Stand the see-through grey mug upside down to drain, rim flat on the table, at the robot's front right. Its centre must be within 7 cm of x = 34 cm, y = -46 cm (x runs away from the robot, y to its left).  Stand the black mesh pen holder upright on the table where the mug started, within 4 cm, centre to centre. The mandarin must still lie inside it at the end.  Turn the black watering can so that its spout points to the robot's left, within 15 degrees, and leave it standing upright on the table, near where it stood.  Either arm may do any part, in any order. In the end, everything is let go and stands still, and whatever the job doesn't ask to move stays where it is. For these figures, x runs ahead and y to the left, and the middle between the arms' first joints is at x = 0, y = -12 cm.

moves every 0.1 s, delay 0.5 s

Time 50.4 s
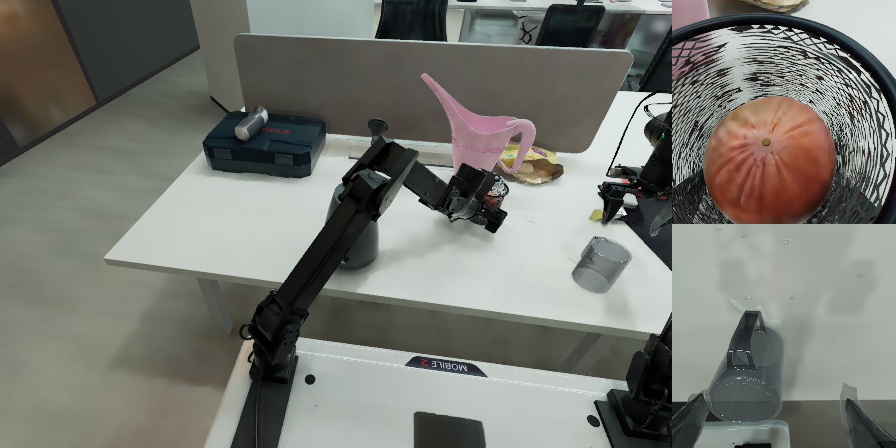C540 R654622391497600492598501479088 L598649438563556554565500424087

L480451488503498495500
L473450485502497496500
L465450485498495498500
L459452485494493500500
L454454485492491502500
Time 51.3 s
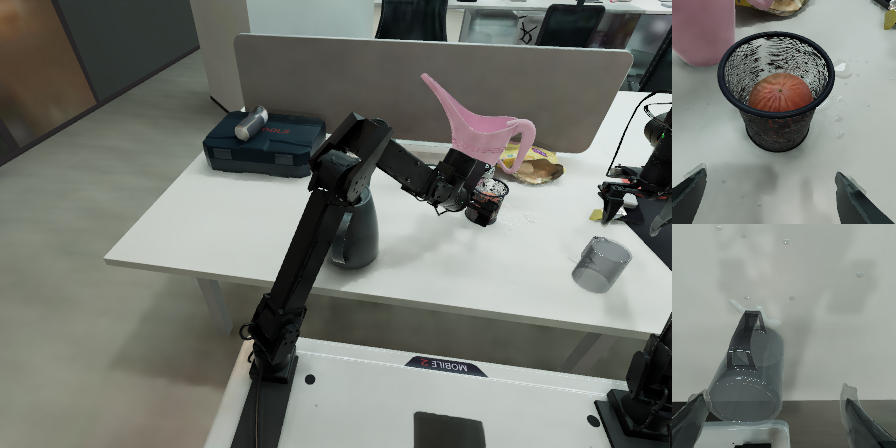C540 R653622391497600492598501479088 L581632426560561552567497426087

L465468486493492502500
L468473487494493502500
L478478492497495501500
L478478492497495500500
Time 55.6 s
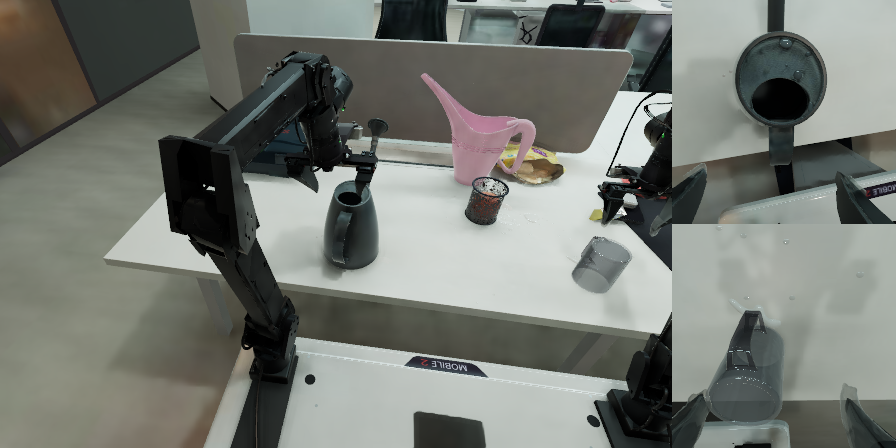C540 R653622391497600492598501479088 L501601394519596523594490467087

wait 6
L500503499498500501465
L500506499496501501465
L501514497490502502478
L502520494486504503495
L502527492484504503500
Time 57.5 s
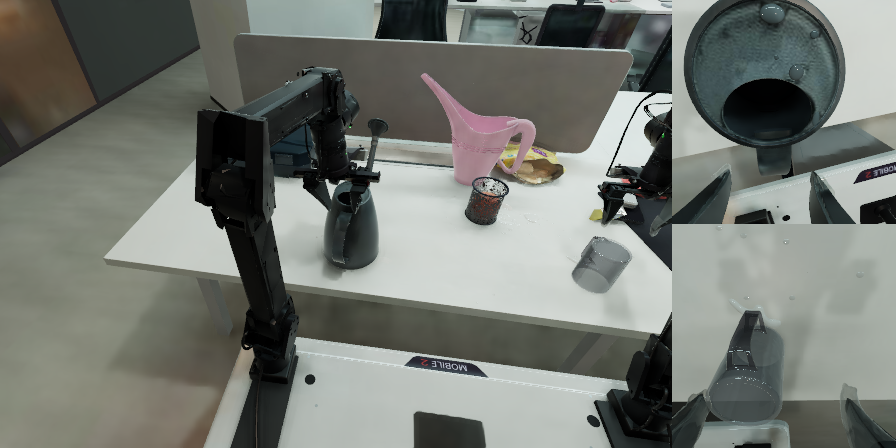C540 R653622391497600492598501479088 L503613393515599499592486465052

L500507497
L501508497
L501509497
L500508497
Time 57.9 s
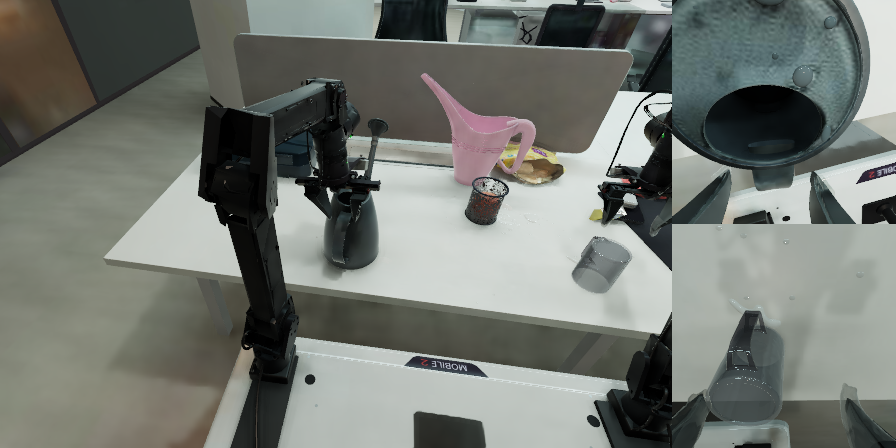C540 R653622391497600492598501479088 L504618393514599496592485465052

L500506497498500501460
L500503497498500501460
L499502497498500501471
L499501497499500501483
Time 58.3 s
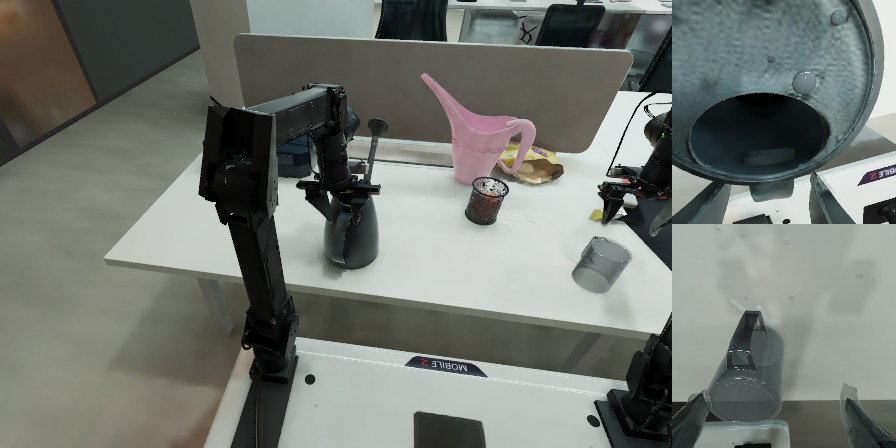C540 R653622391497600492598501479088 L504620393515599496592485464052

L499501497499500501483
L499502497499500501483
L499502497
L499501497
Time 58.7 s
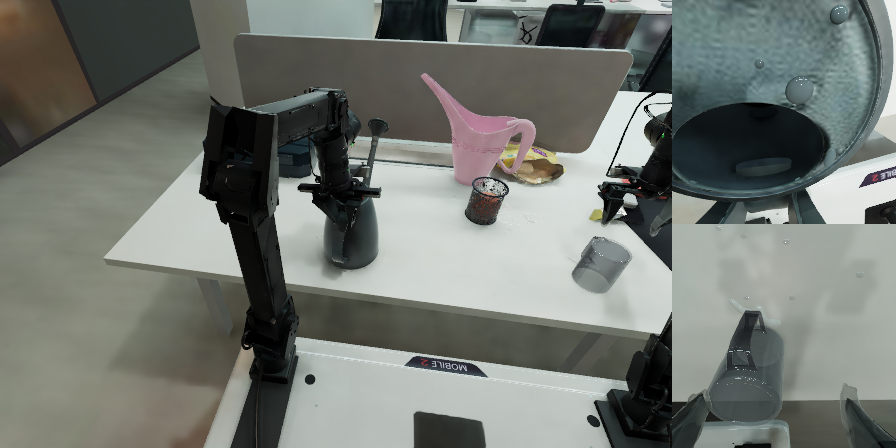C540 R653622391497600492598501479088 L504621393515599495592485464026

L499501498
L499501497
L499501497
L499501497
L499501497
L499501497
L499501498
L499501498
L498501498
L499501498
L499501498
L499501498
L499501498
L498501498
L499501498
L499501498
L499501498
L499501499
hold
L499501499
L499501499
L499501499
hold
L502498499499496500490
L504495499499493500490
L510493500500487500490
L515492501500481500490
L518494504501478499490
L518495507502477499490
L518497510503477500490
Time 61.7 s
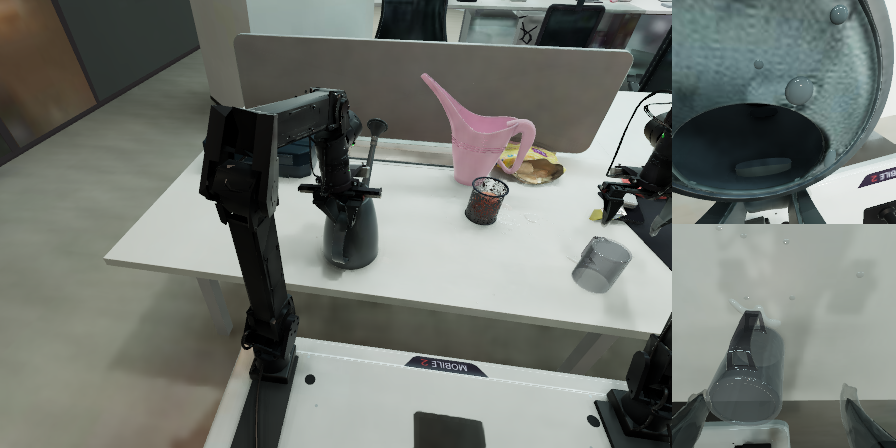C540 R653622391497600492598501479088 L505621392514599495593485467026

L519497511503477500490
L518497512503477500490
L517497512503476500490
L516497513503476500490
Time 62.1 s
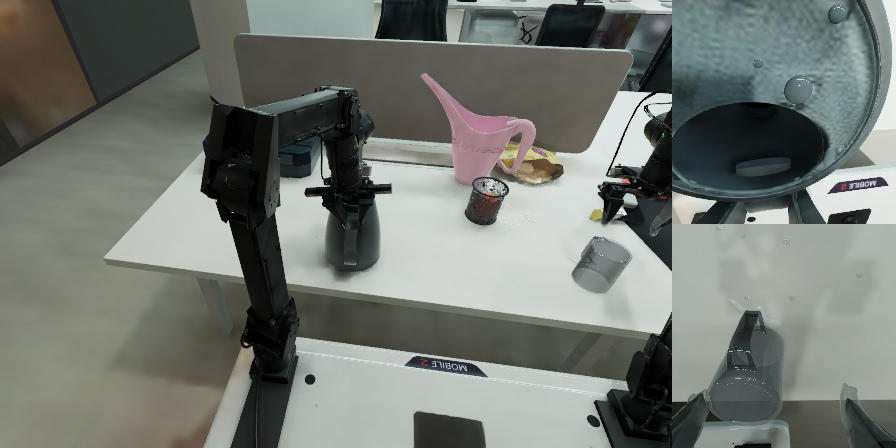C540 R653622391497600492598501479088 L511620391514599496598485491026

L516497515503476500490
L515497516503477501490
L514497516503477501490
L514497516504477501490
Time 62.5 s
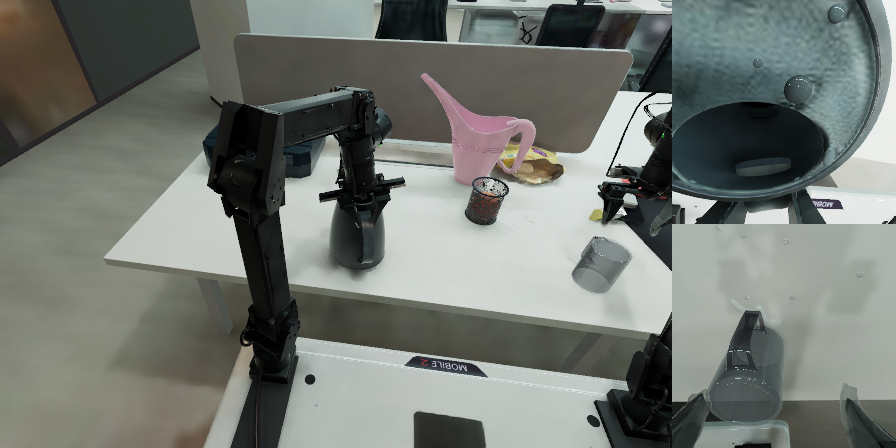C540 R653622391497600492598501479088 L518620392514599499597486518026

L514497517504476501490
L513497518503476500490
L512497518503476500490
L511497518503477501490
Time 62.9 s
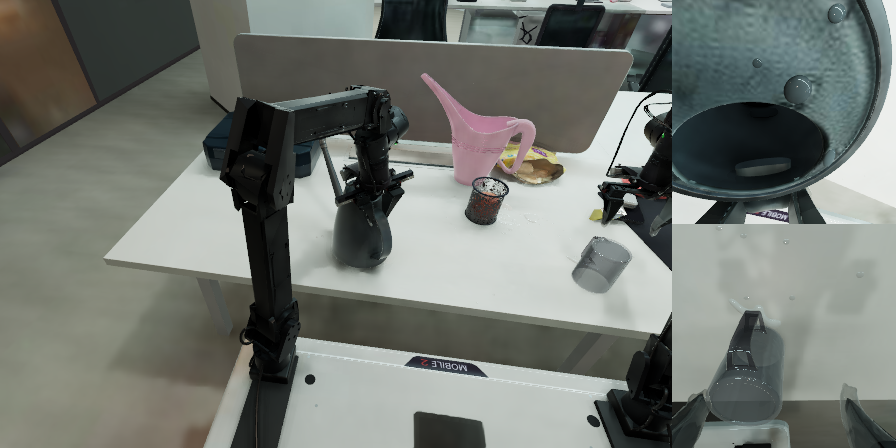C540 R653622391497600492598501479088 L524620396513599503589487544026

L511497518503477501490
L509497518503477501490
L508497518503477501490
L507497518502477501490
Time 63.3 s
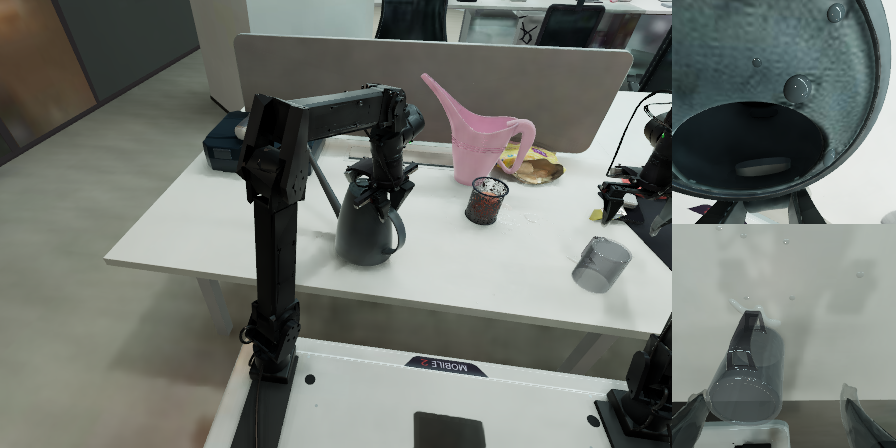C540 R653622391497600492598501479088 L530620400510599507573488567026

L506497517502478501490
L502497512502485501490
L501499510502488502490
L501501510502488502490
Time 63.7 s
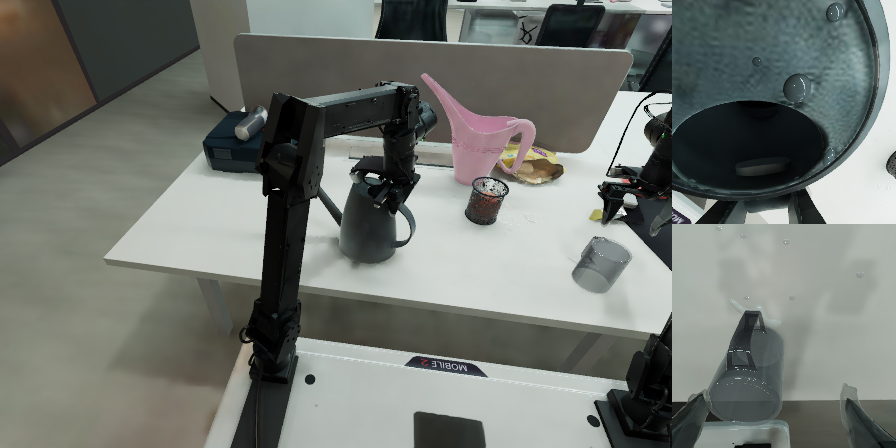C540 R653622391497600492598501479088 L535620406507599511552487584026

L501501510502488501490
L499500507501492501490
L499503504501495501490
L498505503500497501490
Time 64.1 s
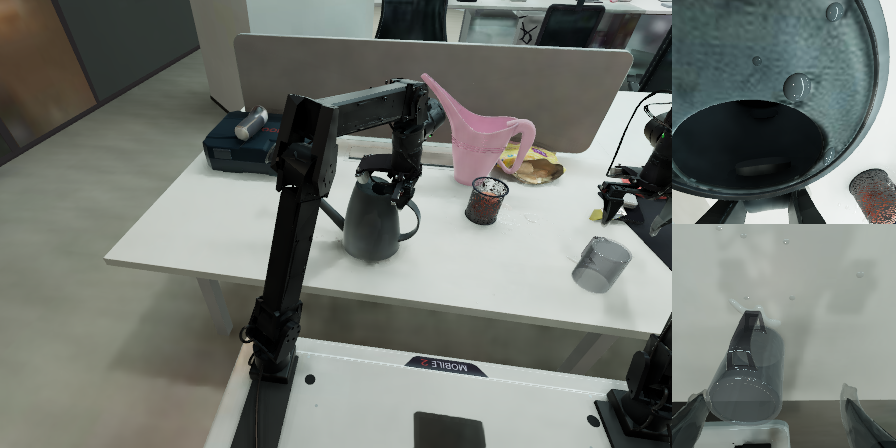C540 R653622391497600492598501479088 L537620410504599512534487593026

L498507503500497501490
L498509503500497501490
L497509503500497502490
L496508503
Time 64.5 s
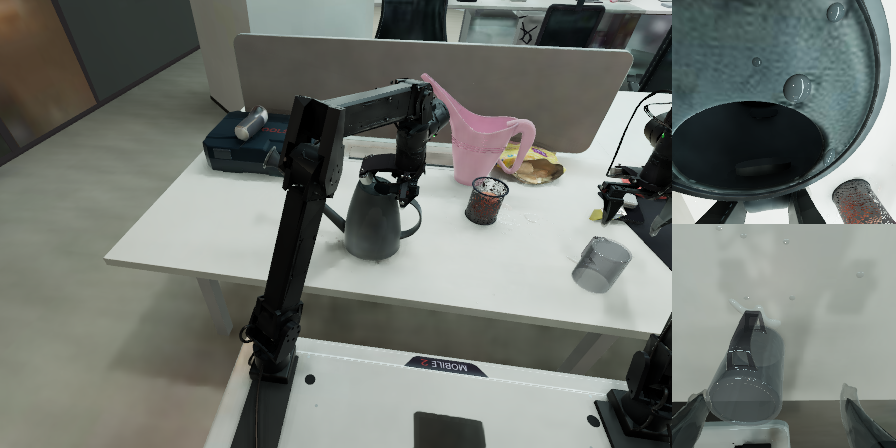C540 R653622391497600492598501479088 L539621412503599514525486596026

L496508503
L496508503
L496508503
L496508503
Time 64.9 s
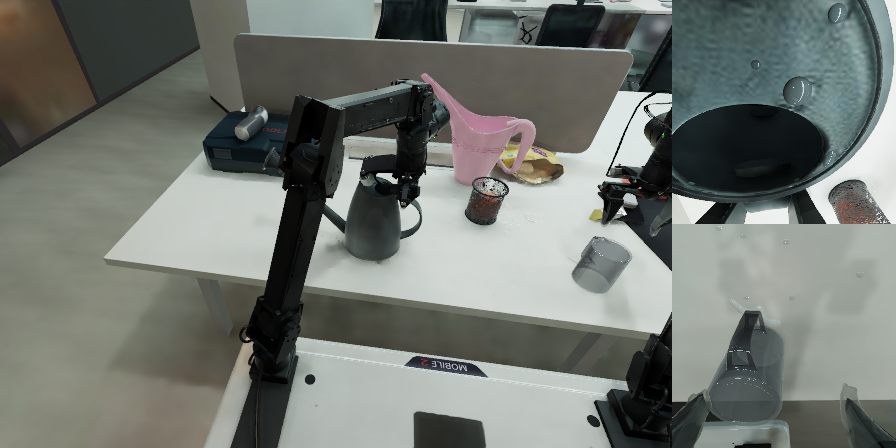C540 R653622391497600492598501479088 L539621412504599515523485596026

L496508503
L496508503
L496507503500499502524
L496508503500499502524
L497505503500499502517
L500497504
L500497504
L500497504
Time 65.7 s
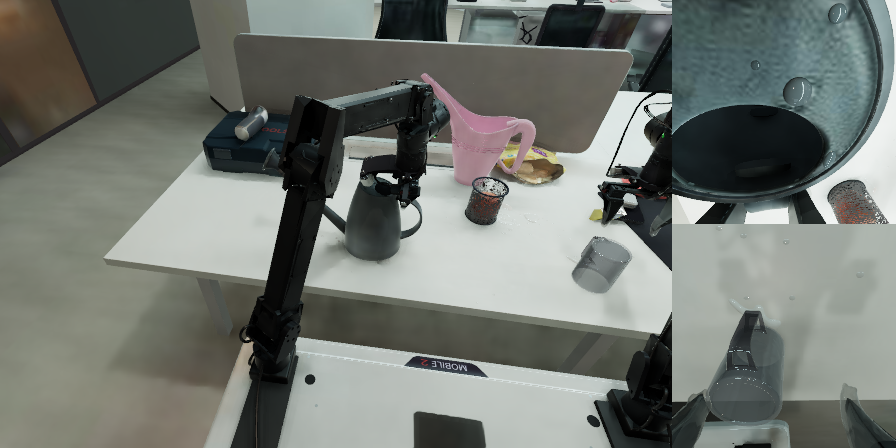C540 R653622391497600492598501479088 L539622412503599514522486596032

L500497503
L500491502503500499539
L499486501505500497539
L497472498509500494524
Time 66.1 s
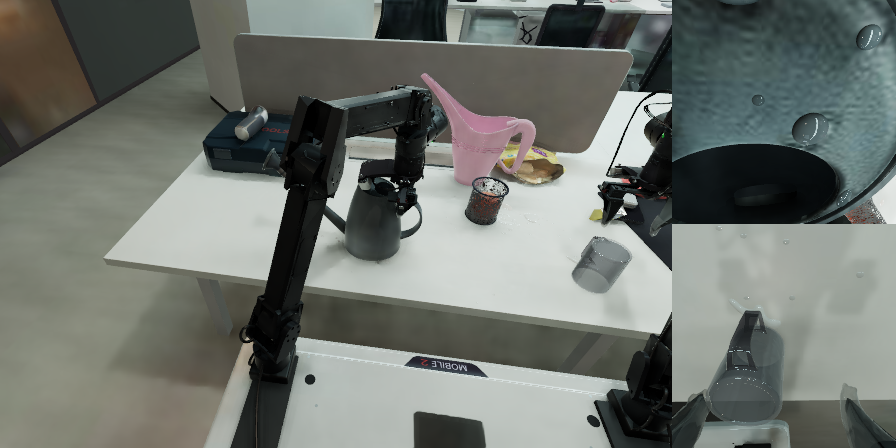C540 R653622391497600492598501479088 L538624412501599512522488597049

L496460496513500491506
L494456494515499490500
L492458494515499489500
L494469497511499492500
L497478500509499494500
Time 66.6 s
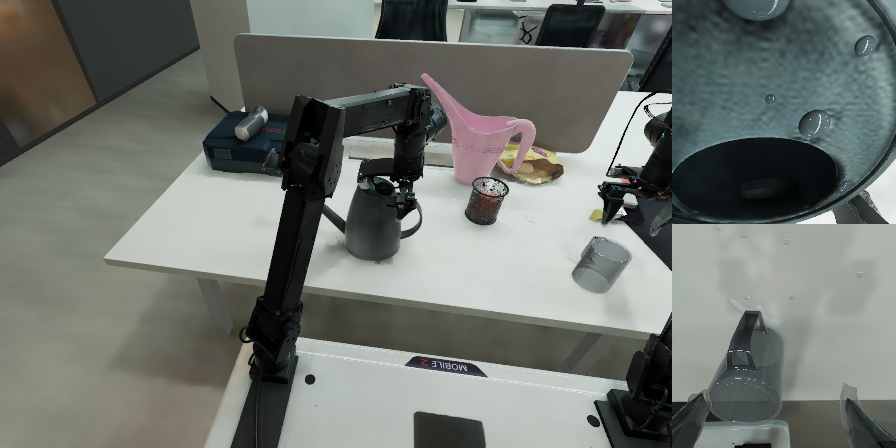C540 R653622391497600492598501479088 L537620411504599516522484596086

L499489502505500497500
L500493503503500498500
L501495503503500499500
L502495503503500499500
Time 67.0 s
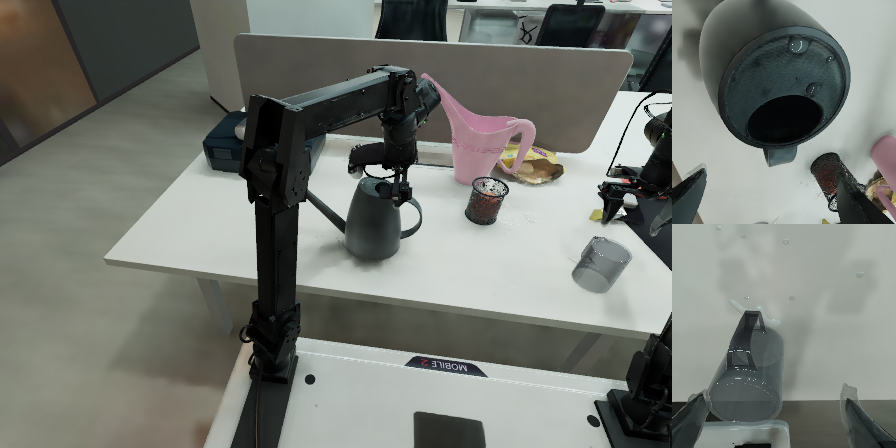C540 R653622391497600492598501479088 L534606407516594531518467593087

L501495504503499499500
L501494504503499499500
L501494504503499499500
L501495503
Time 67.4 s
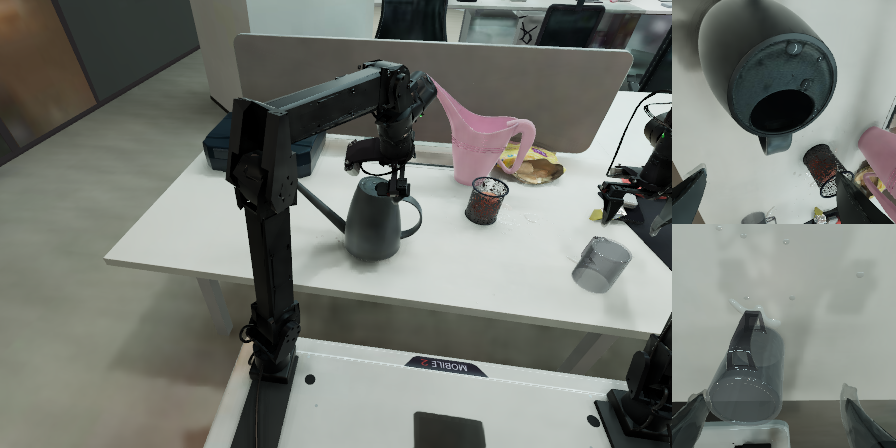C540 R653622391497600492598501479088 L533605407517593533518465592087

L501495503
L501494504
L501494504503500498500
L501494504503500498500
L502494504
L502495503
L502495503
L501495504
L501495504
L502494503
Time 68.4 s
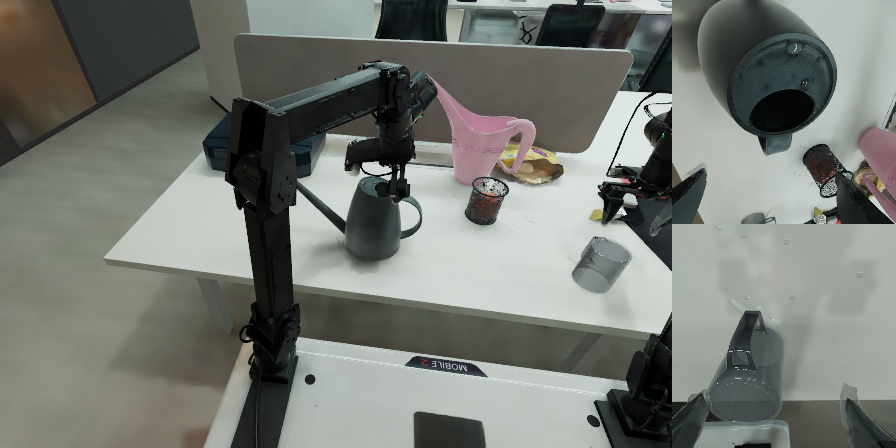C540 R653622391497600492598501479088 L533604407517593533518464592087

L502494503
L501495503
L501495503
L501494503
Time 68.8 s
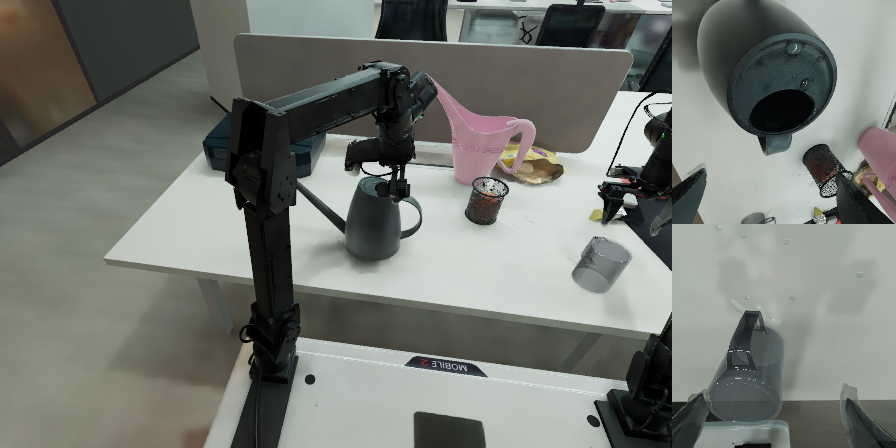C540 R653622391497600492598501479088 L533605407517593533518464592087

L501494504
L501494503
L502494503
L502494503
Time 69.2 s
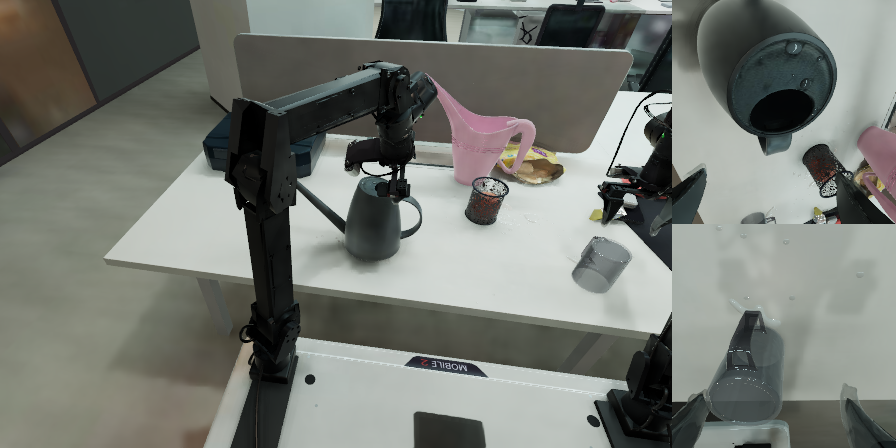C540 R653622391497600492598501479088 L533605407517593533518464592087

L501494503
L501494503
L502494503
L502494503
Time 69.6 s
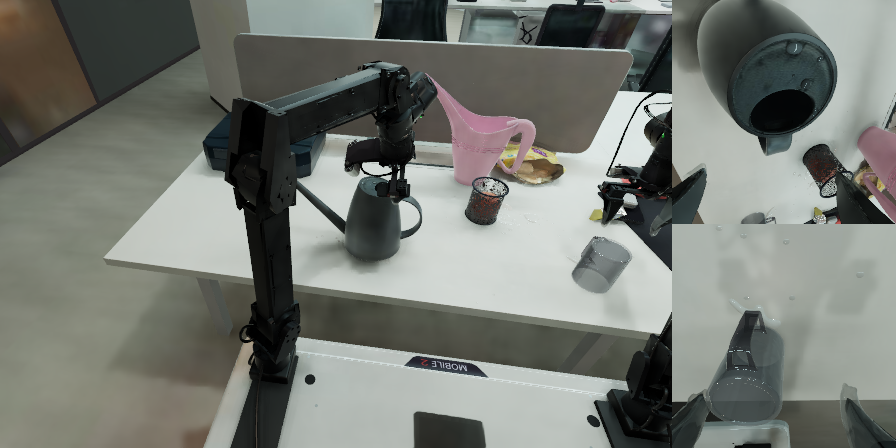C540 R653622391497600492598501479088 L533605407517593533518464592087

L501494504
L501494504
L501494503
L502494503
L502494503
done
